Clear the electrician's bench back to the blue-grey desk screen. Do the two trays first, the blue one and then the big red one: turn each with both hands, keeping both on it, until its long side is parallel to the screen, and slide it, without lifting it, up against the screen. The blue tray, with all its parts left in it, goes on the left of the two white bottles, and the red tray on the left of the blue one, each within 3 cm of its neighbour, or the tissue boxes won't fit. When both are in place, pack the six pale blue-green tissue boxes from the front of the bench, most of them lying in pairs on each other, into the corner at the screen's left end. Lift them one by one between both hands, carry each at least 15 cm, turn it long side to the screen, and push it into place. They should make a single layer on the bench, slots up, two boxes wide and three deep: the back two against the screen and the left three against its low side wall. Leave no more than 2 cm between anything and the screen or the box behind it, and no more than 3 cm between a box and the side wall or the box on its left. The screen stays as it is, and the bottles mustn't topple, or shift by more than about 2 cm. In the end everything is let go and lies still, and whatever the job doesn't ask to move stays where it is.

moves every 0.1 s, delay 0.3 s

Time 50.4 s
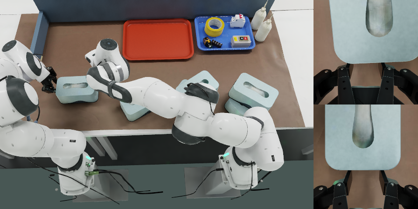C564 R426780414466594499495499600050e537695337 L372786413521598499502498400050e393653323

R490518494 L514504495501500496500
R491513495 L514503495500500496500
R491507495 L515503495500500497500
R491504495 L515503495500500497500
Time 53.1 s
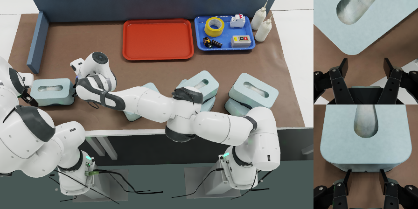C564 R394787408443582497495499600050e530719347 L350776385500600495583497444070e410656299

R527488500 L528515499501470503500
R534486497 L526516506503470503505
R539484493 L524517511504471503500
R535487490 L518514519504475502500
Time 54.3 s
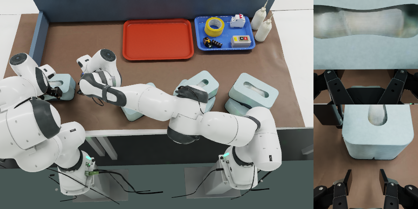C564 R402782411442581499497499600050e532707342 L368786398500600500600500500079e410654309

R511502497 L496503557501497500500
R511506500 L496502557501497500500
R509508503 L495501558502497499500
R505507503 L495501558502497499500
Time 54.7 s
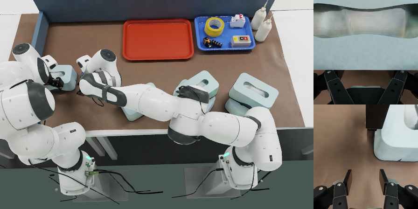C564 R402780409441581498496499600050e533705341 L367786412500600501600500500079e404653322

R500504502 L495501557502497500500
R498501501 L495501557502496500500
R497499501 L495500558502496500500
R497499501 L494500557502497500500
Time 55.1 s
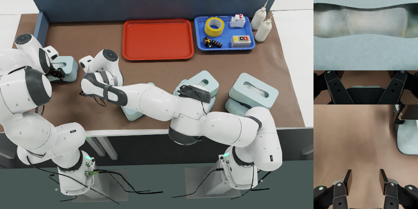C564 R405782409442582498496500600050e533703340 L367787427500600503600500500079e400653334

R497499501 L493500558502497500500
R497499501 L492500558502497501500
R497499501 L492500557502497501500
R497499501 L491500557
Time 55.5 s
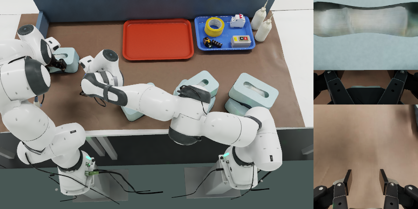C564 R405782409443582497496500600050e533703340 L366787441501600506600499501079e396656344

R497500501 L490500556501498501500
R498500502 L489499555
R498501502 L489499555501498501500
R499502502 L488498555
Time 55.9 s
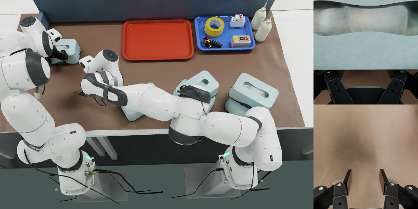C564 R405782408442582498496500600050e533703340 L366787458501600509600499501079e393660355

R499502502 L488498555501498502500
R499503502 L488498555501498502500
R499503502 L488498556501497502500
R499503502 L487498555500497502500
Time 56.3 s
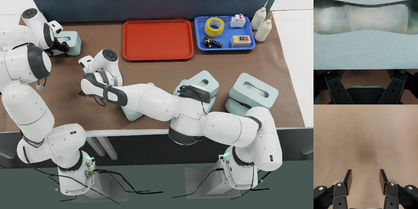C564 R405781409442582498496500600050e533703340 L366788471502599511600498501079e390665364

R499502501 L486498553500497502500
L485498548500497502500
L484498542501497502500
L484497536500497502500
